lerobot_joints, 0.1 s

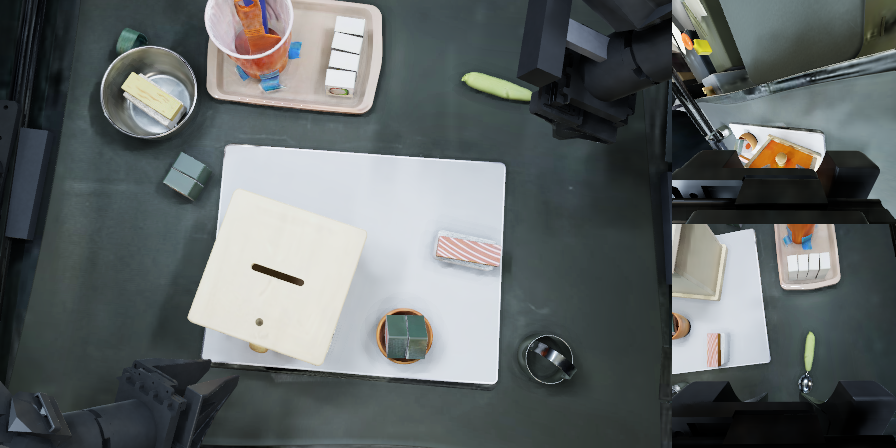R joints -30 77 54 -46 -10 -17, 100 -231 107, 0 38 -93, 99 -13 -6, 47. L joints -44 105 73 -38 -23 62, -207 130 102, 4 -50 -86, 26 84 -48, 39. Camera -118 4 705, 13 2 -99, 7 -100 -1
{"right_j1.pos": -29.8, "right_j2.pos": 77.4, "right_j3.pos": 53.7, "right_j4.pos": -46.4, "right_j5.pos": -10.0, "right_j6.pos": -16.7, "right_grip.pos": 63, "left_j1.pos": -43.7, "left_j2.pos": 105.0, "left_j3.pos": 72.7, "left_j4.pos": -37.9, "left_j5.pos": -23.3, "left_j6.pos": 61.9, "left_grip.pos": 53}

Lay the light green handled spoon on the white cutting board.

{"right_j1.pos": -32.0, "right_j2.pos": 98.2, "right_j3.pos": 69.2, "right_j4.pos": -50.4, "right_j5.pos": -3.1, "right_j6.pos": -15.9, "right_grip.pos": 60, "left_j1.pos": -44.2, "left_j2.pos": 100.2, "left_j3.pos": 74.5, "left_j4.pos": -44.1, "left_j5.pos": -22.4, "left_j6.pos": 60.2, "left_grip.pos": 60}
